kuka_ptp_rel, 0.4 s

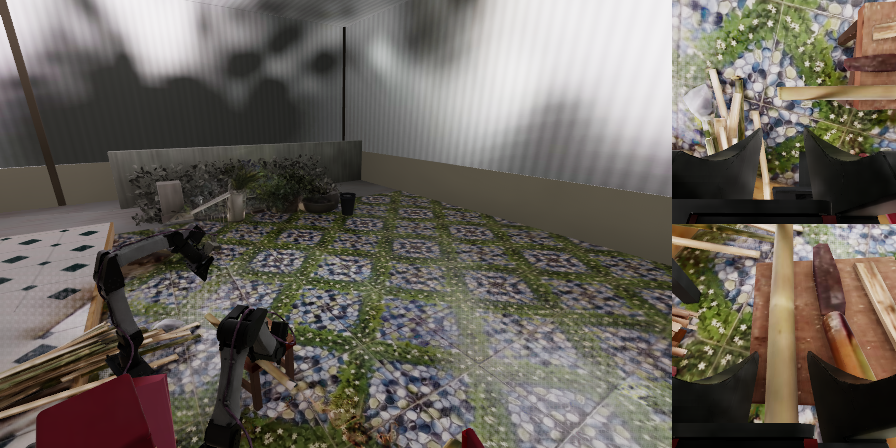R joints 24 115 50 31 -58 -30, 328 -18 287, 5 95 -30, 100 -6 -1, 53. L joints 3 86 91 -62 0 10, 343 332 496, 55 3 -84, -10 -99 -10, 45. Camera -270 -903 1171, 75 58 -33, 61 -79 0

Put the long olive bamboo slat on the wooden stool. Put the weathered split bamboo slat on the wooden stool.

R: PTP_REL {A1 -1.30, A2 -9.28, A3 3.56, A4 -13.22, A5 -0.62, A6 -1.87}
R: GRIP(54.0)
L: GRIP(46.0)
